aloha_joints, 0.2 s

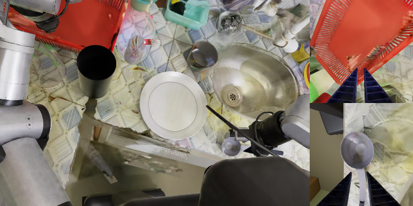R joints -15 -101 22 -130 87 -79 51, 190 -361 46, -19 4 -98, 97 -17 -19, 34. L joints -72 45 -15 -60 45 94 145, 595 306 166, 42 -4 -91, -85 -38 -37, 15. Camera 153 196 842, 24 -27 -93, -8 -96 26
[-1.263, 0.786, -0.254, -1.048, 0.782, 1.635, 2.537, 0.14, -0.267, -1.759, 0.376, -2.273, 1.515, -1.377, 0.893, 0.33]

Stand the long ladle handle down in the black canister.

[-1.263, 0.786, -0.254, -1.048, 0.782, 1.635, 2.537, 0.15, -0.275, -1.730, 0.414, -2.266, 1.554, -1.370, 0.903, 0.32]
